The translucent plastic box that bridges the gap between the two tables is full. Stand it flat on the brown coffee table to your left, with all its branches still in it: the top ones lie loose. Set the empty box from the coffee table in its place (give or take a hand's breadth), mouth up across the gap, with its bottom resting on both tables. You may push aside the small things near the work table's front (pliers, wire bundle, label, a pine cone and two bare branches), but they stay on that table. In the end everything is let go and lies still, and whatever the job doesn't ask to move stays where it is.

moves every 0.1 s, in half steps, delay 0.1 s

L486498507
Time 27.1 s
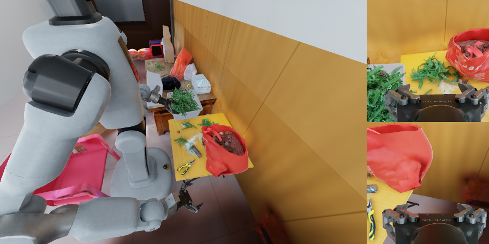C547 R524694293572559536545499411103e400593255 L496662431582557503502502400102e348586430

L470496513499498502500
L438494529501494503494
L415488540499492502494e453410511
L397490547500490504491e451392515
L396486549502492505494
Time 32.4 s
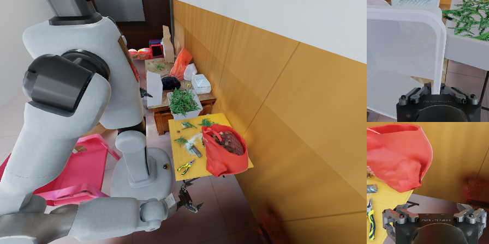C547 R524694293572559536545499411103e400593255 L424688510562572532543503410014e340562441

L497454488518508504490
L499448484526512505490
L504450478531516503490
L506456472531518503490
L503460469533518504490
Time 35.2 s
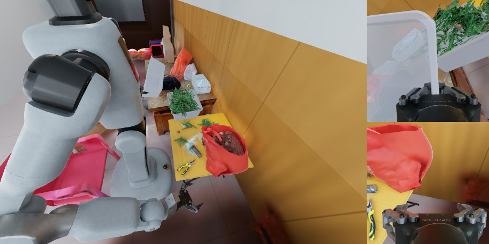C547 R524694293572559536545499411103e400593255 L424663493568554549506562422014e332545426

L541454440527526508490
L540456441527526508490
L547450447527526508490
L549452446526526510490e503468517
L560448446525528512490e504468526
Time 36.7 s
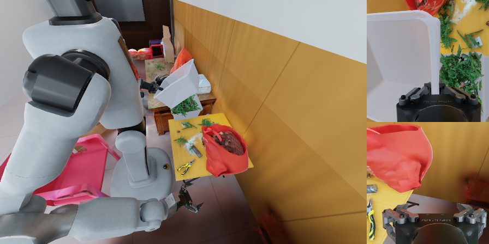C547 R524694293572559536545499411103e400593255 L469634451581552526445583506014e336540442

L538538451521530512490e514566513
L524552456521530512490
L523552455520534509490
L516560457519534511490
L513560458520534509490
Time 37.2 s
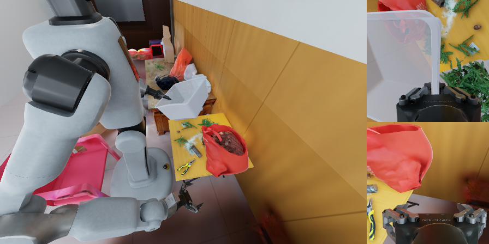C547 R524694293572559536545499411103e400593255 L479645437582557510445571543014e343556453

R491492509500502504500 L510558458519534507490
R484484517502504510500 L508556459519534507490
R465464537504506520487 L507552461519534507490
R452450548505508528487 L507548461519534507490
R447434564507510532481 L507540461517534510490
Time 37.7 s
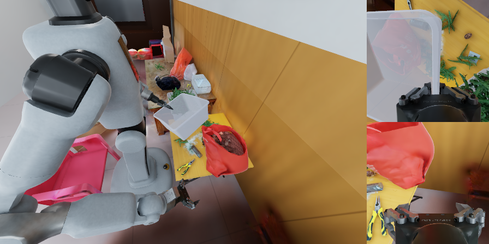C547 R518691297565568534541506409096e396590255 L482659425579561494461558571014e352565464

R446432565507510534488 L506532459517534512490
R444430569507510532484 L512514459516534514490
R446430565506510531489 L512506459514532517490
R448434566506510531483e529470447 L518502464508528521490
R452434566506510529488e587448386 L517512468505524527490
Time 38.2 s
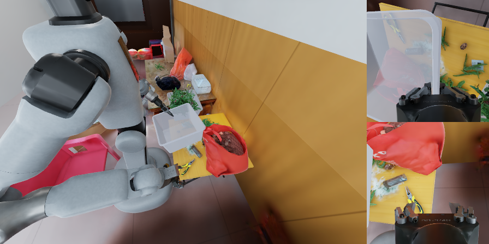C547 R502677313544584532525522406070e390585257 L483666415563575480478541588014e364572473

R445452572503502528487 L517550492506518525490
R454460580502500521493 L515584505505512522490
R474472585504500511500e555532490 L506600520510508518490
R485482586503498503500e543548511 L507588519511506509490
R489492576 L504560511507502503490
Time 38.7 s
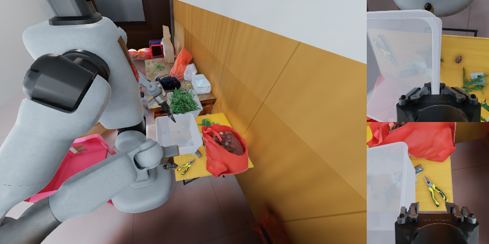C547 R492668328529590532515528405056e405583243 L486680414545586477484533593014e376585474

R493494572 L500540504504500502490e521512503
R495496548e538526504 L502518501e517502510
R497498530e550508483 L501508503
R500500509
R500500504
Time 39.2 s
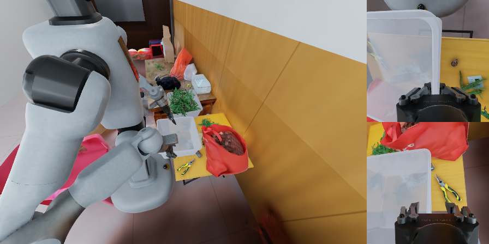C547 R490666342529590533515529406056e413592246 L487689415543588480486529595014e380588474

hold
hold
hold
hold
hold
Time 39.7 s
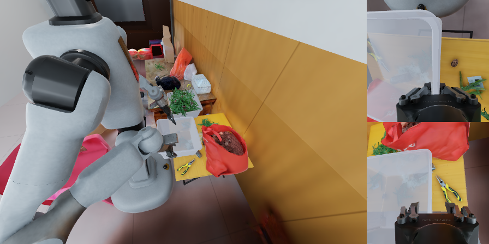C547 R491666343529590533516529406056e414592246 L487689415543588480485529595014e380588474

R502514505501500503500
R506528511503500503500
R513546519506500505491e548512491
R516560523506500505491e564514490
R518564517503498503488
R514562522503498503493
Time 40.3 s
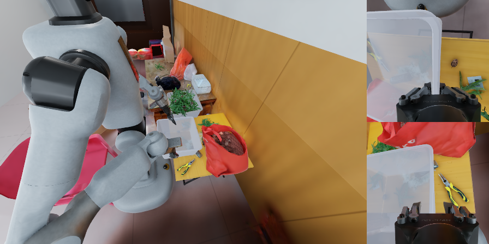C547 R493676347525590536515534407047e422595246 L487689415543588480485529595014e380588474

R516558523501500503490e545524512
R516556523499500502493e554520507
R517550516498500499491
R512544517500500500494
R506530516502500501495e531508505
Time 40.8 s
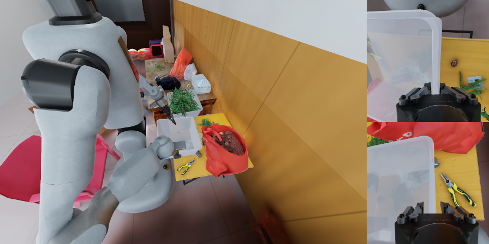C547 R497690352524590537514534407034e431601249 L487689415543588480485529595014e380588474

R507518510e535500496
R504508502498498499469
R500502500500500500470
R500500500500500500482
R503500499500500500487
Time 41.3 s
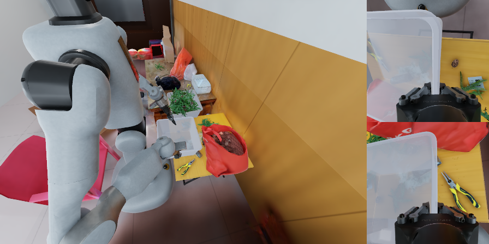C547 R497693354524590537514534407014e435602250 L486689415543588480485529595014e380588474

R503500499500500500487
R503500499500500500487
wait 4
L501500503502500501522
L501500503502500501522
L498500504502502501518
R502494505503500499489 L496502500500502500505
R502496505503500499489
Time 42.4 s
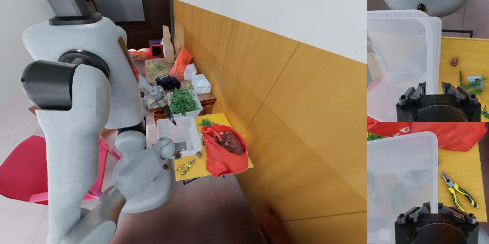C547 R498694353523590536514534407012e435602250 L487689415543588480485529595034e381588474

R501496503501500498490
hold
L492488503500500500506
L486474507500500500506
L475440511
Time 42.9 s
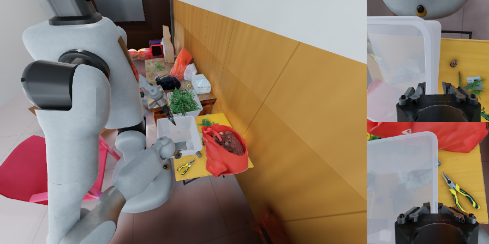C547 R498693354524590537515534407012e435602250 L485688416543588480485528595038e380585476

L465414515
L463400514
L462398516
L474426523489486504500
L485454528481474509500
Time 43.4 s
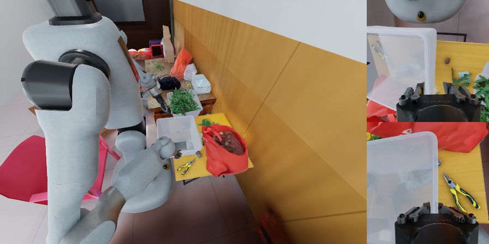C547 R498693354524590537515535407012e435602250 L476668422543588480482530594040e376564486

L496476542477466512500e486446507
L501488547474460512500e475468493
L504496554476458513500
L499498555474456514500
L502498558476456513500
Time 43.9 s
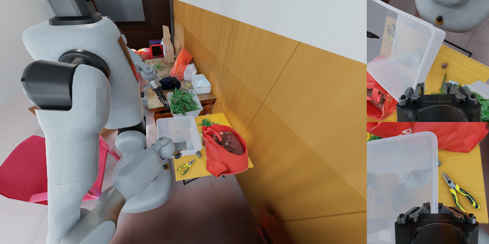C547 R498693354524590537515534407012e435602250 L474663431540588474451544575040e371554486

L501502560480456515500
L499508559484458517500
L501512560488458517500
L502516563494456517500
L502520563498454519500
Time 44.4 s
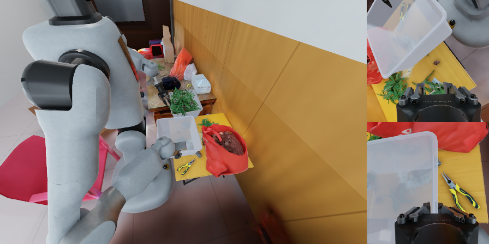C547 R498693354524590537515534407012e435602250 L473665447536589474418544537040e365557481

L500528562503454521500
L498534563507456523500
L498536561510458527500
L498538563512458527500
L500532553510464522500
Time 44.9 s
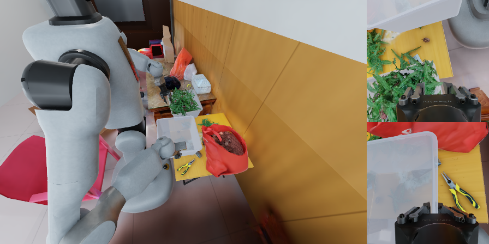C547 R498693354524590537515534407012e435602250 L472673463523597492403523500040e372564483

L500528544507470519500
L501520531506480511500
L501514522506488507500
L498508508503494503500
L503502503
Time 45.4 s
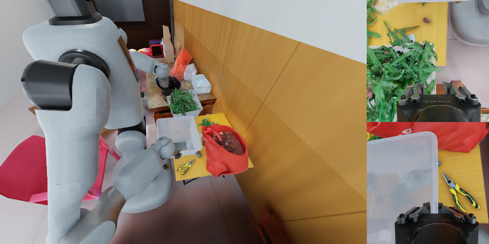C547 R498693354524590537515534407012e435602250 L472678472511599501403511481040e381570486

L502500501
hold
L501518503
L501538503500498500500
L497552503
L497556507
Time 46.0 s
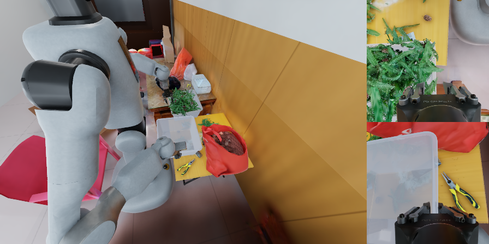C547 R498693354524590537515534407012e435602250 L472682472511599502403511480040e381572486

L497544507
L495534506
L484522501499498502500
L472518498
L477526503
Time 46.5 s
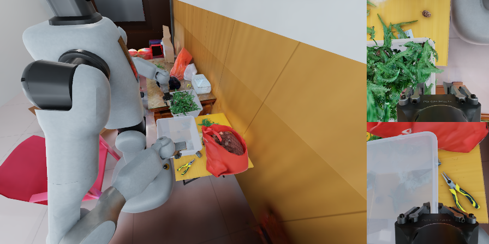C547 R498693354524590537515534407012e435602250 L472691473511599501403511479040e382577483

L497530505
L503536508
L506536507
L506530507
L506526507501500498500
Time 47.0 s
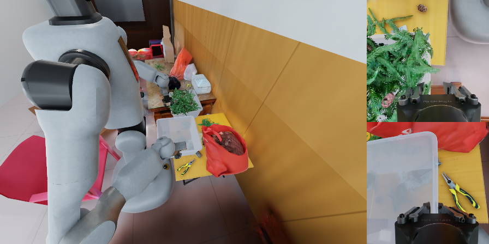C547 R498693354524590537515534407012e435602250 L469698474510599501403510479040e382580481

L515516507503502488490
L519508507504504482490
L519502507503502484493
L517498506504502486486
L519496507504502486488
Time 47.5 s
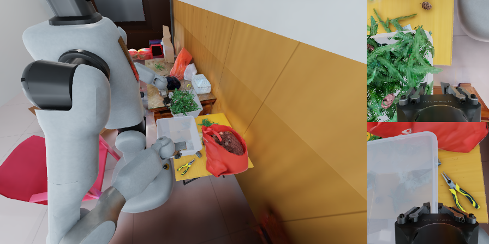C547 R498693354524590537515534407012e435602250 L472702475520598503404520481028e380581479

L519496507504502486492
L517496506504502486500
L514496504502500490500
L509496504502500496483
L507496503501500498483
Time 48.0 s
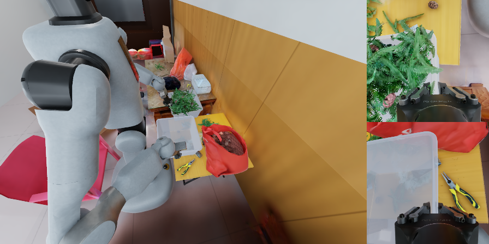C547 R498693354524590537515534407012e435602250 L475702476529596505406529483017e377581477

L504498502501500498490
L504498502501500498490
L504498502501500498490
L504498502
L504498502
L504498502
L504498502
L504498502
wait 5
L501494503
L498490504498500499490
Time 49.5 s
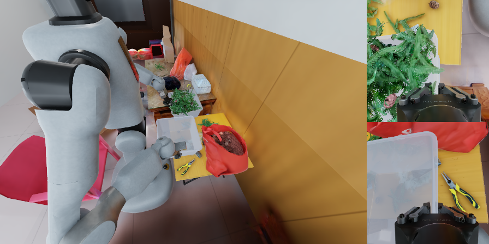C547 R498693354524590537515534407012e435602250 L476702476529595505406530483011e376581477

L495478506496500500490
L497468507495502497490
L492458514493504497490
L484454517491502496490
L464460530493502497490
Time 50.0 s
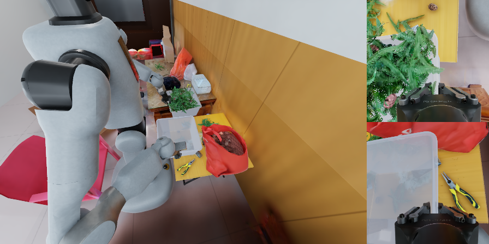C547 R498693354524590537515534407012e435602250 L472696479530595500406529481011e372574479

L449468538491502496490
L433478544490502498490
L425482554492500498490
L420488556495498497490
L418490555495498497490
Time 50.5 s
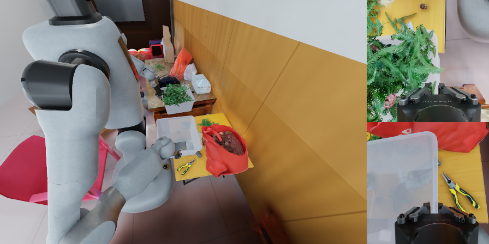C547 R498693354524590537515534407012e435602250 L456690489532594492407531481011e363561477

L412494552e473460487
L411496556e476462489
L410496553
L408498552
L410500553
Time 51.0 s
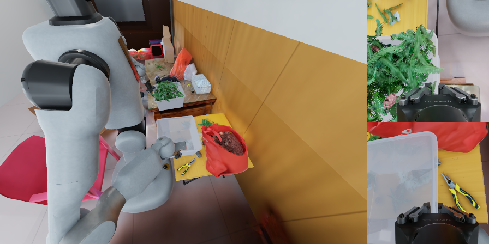C547 R498693354524590537515534407012e435602250 L433688502533594490407531480011e355552473

L412500552
L420500549499498502490
L424502546498498504490e510476516
L431502541e518474524
L432504537498498504490
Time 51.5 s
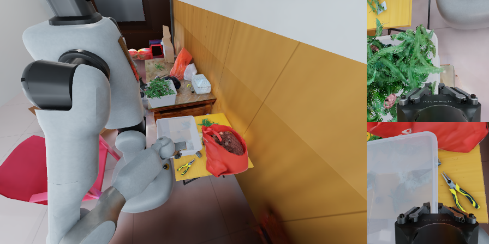C547 R498693354524590537515534407012e435602250 L413689514533594490407530480011e354547473

L438508529
L445510528
L463512523e525490527
L470516517e531488534
L477518512
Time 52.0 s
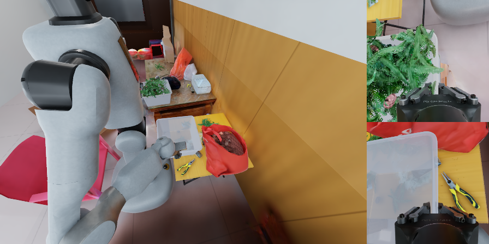C547 R498693354524590537515534407012e435602250 L401691521532594490407529480011e357546476

L482518505
L493512501
L501506503e524490524
Le522486523
L496502500
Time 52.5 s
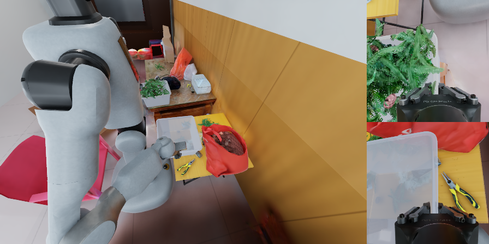C547 R498693354524590537515534407012e435602250 L399694522532594490407529479011e361546480

L492502498
L494500499
hold
hold
hold
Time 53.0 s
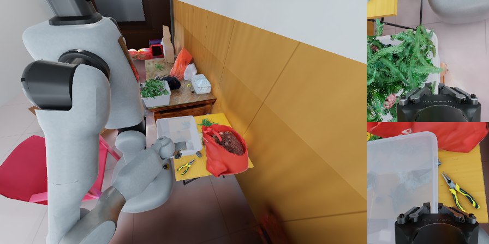C547 R498693354524590537515534407012e435602250 L398695522531594490406529479011e362546481

hold
hold
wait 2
L496502500499500502514
L492502498499500502508
L490502498501502503512
